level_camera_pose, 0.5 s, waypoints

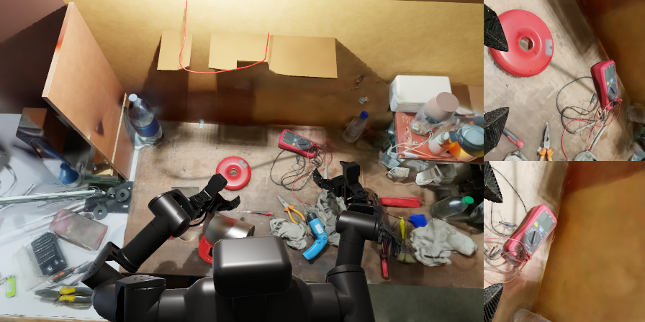R 333 1281 462, -25 57 78, 95 1 30, 95. L -28 1320 366, 50 73 46, 70 -2 -72, 71. Camera 1462, 1 94 35, 100 -1 0
R583820365475557578595501530095 L493830341550573546570498428071

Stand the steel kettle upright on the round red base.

L484824321566563540548505413059
